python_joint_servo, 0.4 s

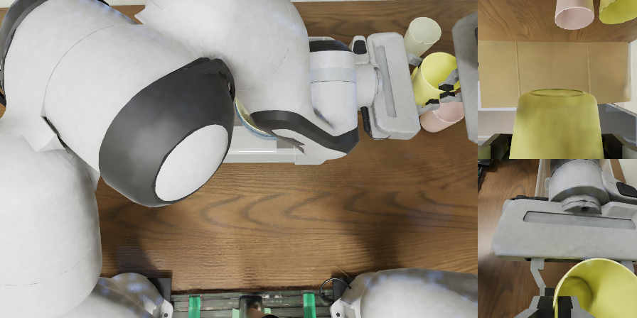R joints -6 -29 -14 -157 20 127 -79, 352 -320 294, 10 37 -92, 99 4 13, 4. L joints -23 28 -25 -119 -128 122 26, 387 -311 255, 3 -100 0, 100 3 0, 68. Camera 30 38 891, 32 -1 -95, 0 -100 1
right.servo_j([-0.110, -0.499, -0.247, -2.749, 0.350, 2.210, -1.385])
right.gripper.move(0.004)
left.servo_j([-0.398, 0.492, -0.434, -2.078, -2.228, 2.130, 0.457])
left.gripper.move(0.068)

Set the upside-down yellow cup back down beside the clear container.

right.servo_j([-0.135, -0.530, -0.247, -2.708, 0.313, 2.137, -1.362])
right.gripper.move(0.073)
left.servo_j([-0.398, 0.492, -0.433, -2.078, -2.227, 2.130, 0.449])
left.gripper.move(0.064)
